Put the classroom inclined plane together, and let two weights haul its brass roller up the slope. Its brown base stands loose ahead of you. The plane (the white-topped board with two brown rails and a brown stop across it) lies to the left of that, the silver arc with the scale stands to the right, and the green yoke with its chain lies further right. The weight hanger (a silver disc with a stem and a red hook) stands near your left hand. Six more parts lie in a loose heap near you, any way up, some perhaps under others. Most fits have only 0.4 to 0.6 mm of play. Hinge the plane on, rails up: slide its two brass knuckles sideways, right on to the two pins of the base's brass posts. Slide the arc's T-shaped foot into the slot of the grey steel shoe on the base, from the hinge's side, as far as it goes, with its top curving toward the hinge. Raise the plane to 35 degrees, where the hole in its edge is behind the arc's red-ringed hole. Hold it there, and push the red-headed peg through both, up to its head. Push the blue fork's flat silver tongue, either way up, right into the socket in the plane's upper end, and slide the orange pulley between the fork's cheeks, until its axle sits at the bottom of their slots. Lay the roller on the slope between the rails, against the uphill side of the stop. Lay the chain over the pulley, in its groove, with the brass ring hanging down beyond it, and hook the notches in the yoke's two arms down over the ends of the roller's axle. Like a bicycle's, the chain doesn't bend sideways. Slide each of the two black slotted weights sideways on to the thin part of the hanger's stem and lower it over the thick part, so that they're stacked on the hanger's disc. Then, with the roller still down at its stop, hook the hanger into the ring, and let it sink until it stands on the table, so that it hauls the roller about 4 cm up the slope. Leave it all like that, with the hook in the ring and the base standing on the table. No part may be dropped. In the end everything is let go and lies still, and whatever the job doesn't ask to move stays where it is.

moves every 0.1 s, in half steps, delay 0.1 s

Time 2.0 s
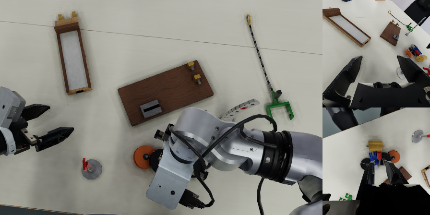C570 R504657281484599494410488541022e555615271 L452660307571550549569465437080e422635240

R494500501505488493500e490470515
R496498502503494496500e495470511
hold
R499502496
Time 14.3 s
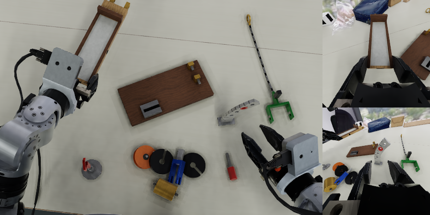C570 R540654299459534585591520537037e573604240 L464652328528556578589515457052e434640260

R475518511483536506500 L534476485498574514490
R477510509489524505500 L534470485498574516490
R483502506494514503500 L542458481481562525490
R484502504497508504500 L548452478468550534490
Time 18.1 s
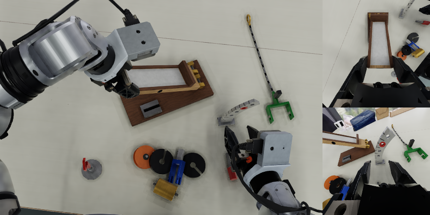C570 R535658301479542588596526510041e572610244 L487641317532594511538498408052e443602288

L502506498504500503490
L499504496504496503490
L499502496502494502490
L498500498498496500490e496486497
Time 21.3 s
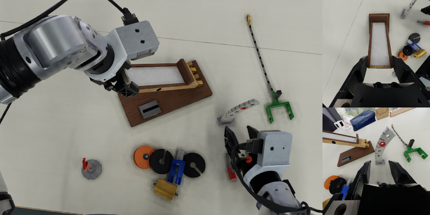C570 R535658301479542588596526510041e572610244 L487642318531594513539500408052e442595287

L501504496504500501490e498490496
L501502494e498490496
L499504496
L500504498
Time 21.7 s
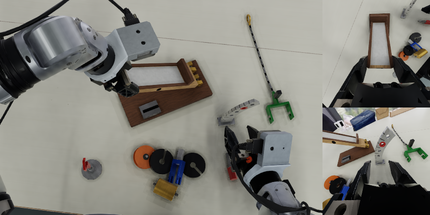C570 R535658301479542588596526510041e572610244 L487641318531594515538502408052e442594287

L500504498
L500504498
hold
L498502502498500498490
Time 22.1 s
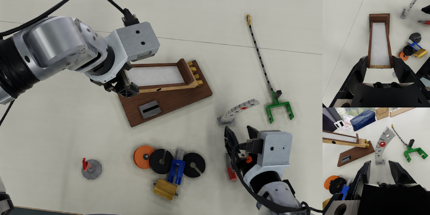C570 R535658301479542588596526510041e572610244 L487642318531594515539502408052e441594287

L497502504
L496502502500500498490
L498502500504500499490
L500502498504498499490
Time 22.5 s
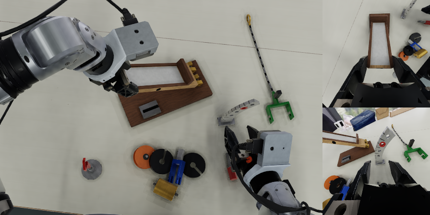C570 R535658301479542588596526510041e572610244 L487642318532594514539501408052e441594287

L498500500502494500490
L496500502498496498490
L495500509496498499490
L494500513
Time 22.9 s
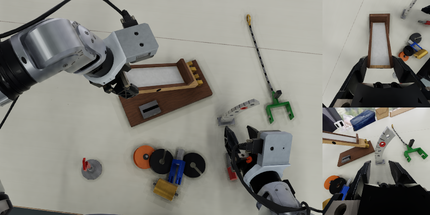C570 R535658301479542588596526510041e572610244 L487642318532593515539502408052e441594287

L494500515498502500490
L495500511
L499500504498502500490
hold
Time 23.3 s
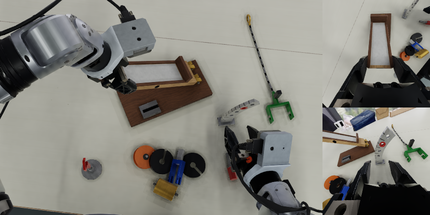C570 R535658301479542588596526510041e572610244 L486642319533593514539500408052e441594287

hold
hold
hold
R495506523502502500500
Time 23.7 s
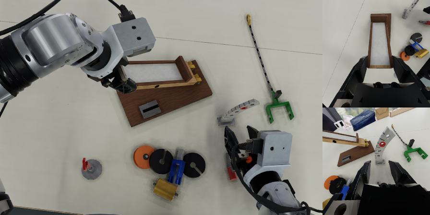C570 R535658301479542588596526510041e572610245 L486642320533594514539500408052e441594287

R489512544
R492518551
R500518546
R502512532
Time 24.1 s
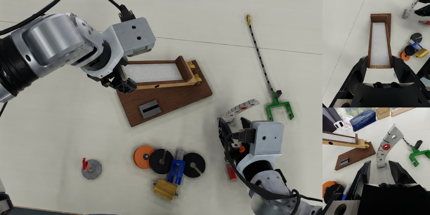C570 R533661307479542588596526510041e571613248 L486642320533594514539500408052e441594287

R501504520
R501498510
R499494506
R501494506504500499470
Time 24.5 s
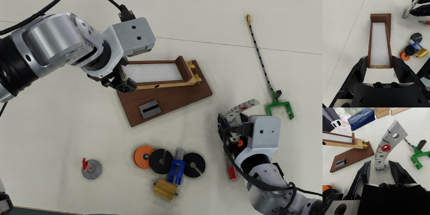C570 R533662309480543588596526509041e570614250 L486642320533594514539500408052e441594287

R501494506504500499470
R499494506504500499482
R501496504502500500491
R498496502502500500491
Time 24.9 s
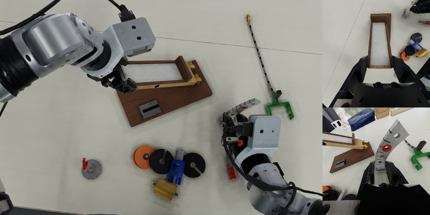C570 R533662309480542589596525510022e570614250 L486642320533594514539500408052e441594287

R500496502502500500491
R500466502
R500438502
R498450498
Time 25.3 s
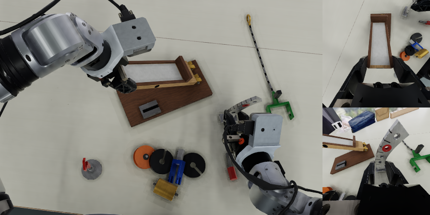C570 R534658310481540589597524510022e570613250 L486642320533594514539500408052e441594287

R493482493
R493502495
hold
hold
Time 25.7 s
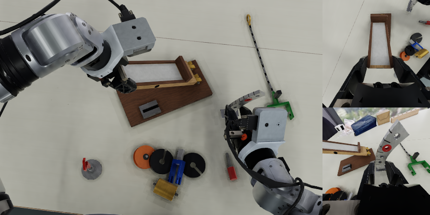C570 R533654310480540589596525510022e571609249 L486642320533594514539500408052e441594287

hold
hold
R455500514498488500490
R409496528498472500490
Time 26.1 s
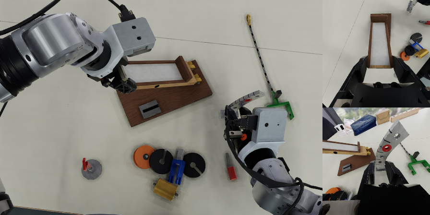C570 R532654310479541589596525511022e570610251 L486642320533594514539500408052e441594287

R376496536498462498490
R380500538498462496490
R409510530498472496490
R440518522499482496490
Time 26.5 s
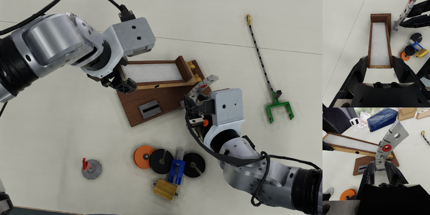C570 R512653315460542582591526531022e566613260 L486642320533594514539500408052e441594287

R470516514500492498490e484522514
R475508513502492500490e487518510
R485500512
R487498510
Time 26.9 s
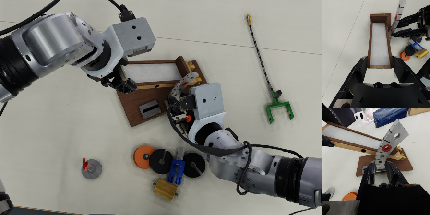C570 R505657317455543578589526537022e562616264 L486642320533594514539500408052e441594287

R493496505
R495494505
R497494504
R499494504
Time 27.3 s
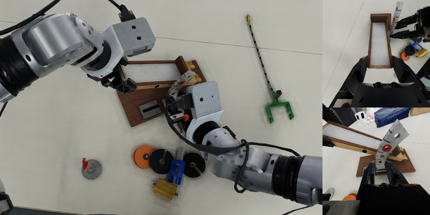C570 R505657318455543578589525537022e562617264 L486642320533594514539500408052e441594287

R497494504
R498496502
hold
hold
hold
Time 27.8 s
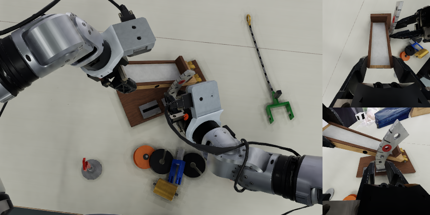C570 R505656318455542578589525538022e562617264 L486642320533594514539500408052e441594287

hold
R498506500
R496512499
R496516499
R500516498
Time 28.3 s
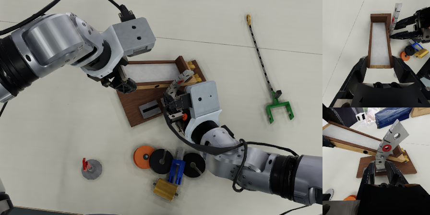C570 R504657318454542579589525538022e561617264 L486642320533594514539500408052e441594287

R499516496
R497512494
R495510493
R495508493
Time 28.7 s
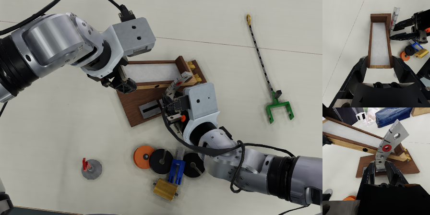C570 R503658318454541579589525538022e560619265 L486642320533594514539500408052e441594287

R495508493
R495506493
R495506493
R493506493
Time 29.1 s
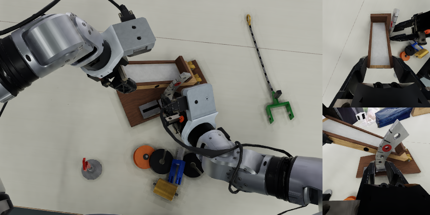C570 R503659318455541579589525538022e560619265 L486642320533594514539500408052e441594287

R493506493
R493506493
R493506493
R493506491
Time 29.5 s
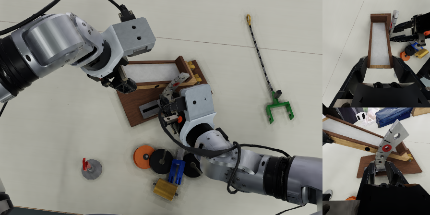C570 R502659318455541579589525538022e560619265 L486642320533594514539500408052e441594287

R491504489
R489504489
R489504489
R491504489
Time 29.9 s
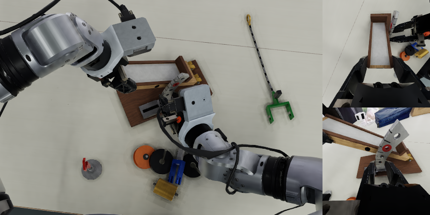C570 R502659318456542580590524537022e559620265 L486642320533594513539500408052e441594287

R491504489
R491504489
R491504489
R491504489
R491504491
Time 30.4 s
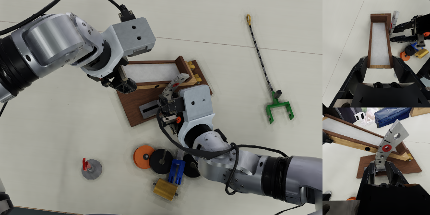C570 R502659318457541580590524536022e559620265 L486642320533594513539500408052e441594287

R491504491
R493502493
R499504496
R504504498496496501490
R508500503
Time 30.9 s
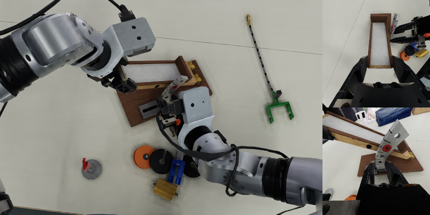C570 R501659317454542578589525538022e559620265 L486642320533594513539500408052e441594287

R519500510
R517502508
R513500508
R511500507498506498490
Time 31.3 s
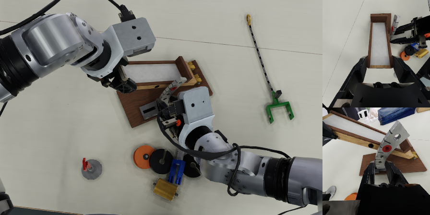C570 R501659316452542577588526540022e560619265 L486642320533594513539500408052e441594287

R509502505498506498490
R507502505500506498490
R507500507
R505500507
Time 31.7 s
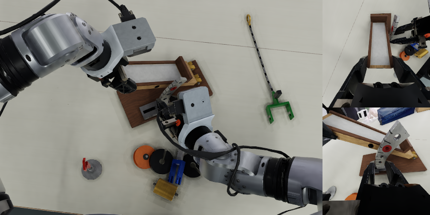C570 R501659316453543577588526539022e560619265 L486642320533594513539500408052e441594287

R505500507
R503500506
R502500504
R500500502
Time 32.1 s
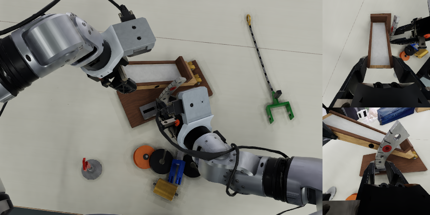C570 R500659316453543577588526539022e559620265 L486642320533594513539500408052e441594287

R498500502
R502500504
R507500505
R509500507
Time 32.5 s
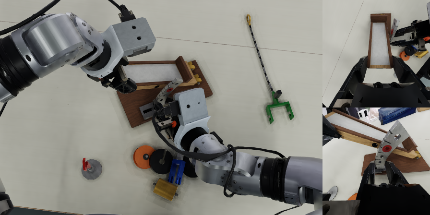C570 R499659315453543577588526539022e559620266 L486642320533594513539500408052e441594287

R509500507
R509500507
R509500507
R509500507
R509500507
R507500505
R507500505
R507500505
R504500503
R504500503
R504500503
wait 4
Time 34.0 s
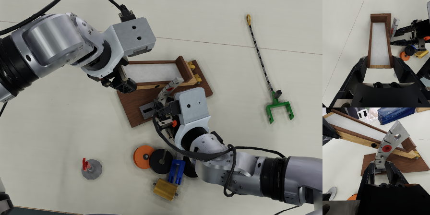C570 R499659316453543577588526539022e559620266 L486642320533594513539500408052e441594287

R496500497498498498490
R489498495
R485500494
R479500491
R479500491
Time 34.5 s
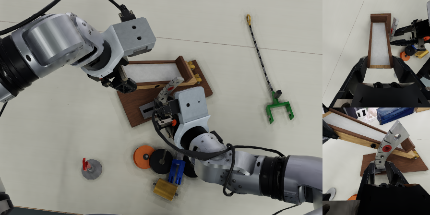C570 R500659316455544578589525537022e559620266 L486642320533594514539500408052e441594287

R478500487500496500490
R476500485500498500490
R474500485
R472500483498494502490
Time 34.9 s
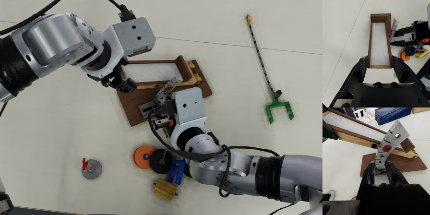C570 R499659316459544580591523534022e558621267 L486642320532594514539500408052e441594287

R472500483498490502490
R469500482498488502490
R469500482498488502490
R474500483498488502490
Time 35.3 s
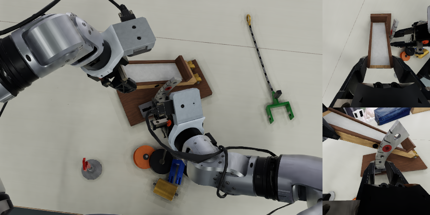C570 R499659316460544580592523533022e557621267 L486642320532594514539500408052e441594287

R474500483499488504490
R476500485499490504490
R480500486500492502490
R480500486500492502490
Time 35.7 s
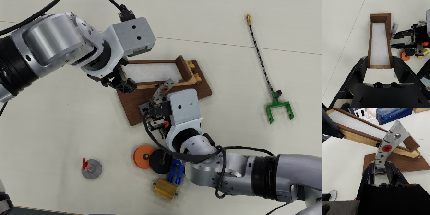C570 R497659315458544579591524535022e556621267 L486642320532594514539500408052e441594287

R487500490500494502490
R491500491
R491500493
R493500495
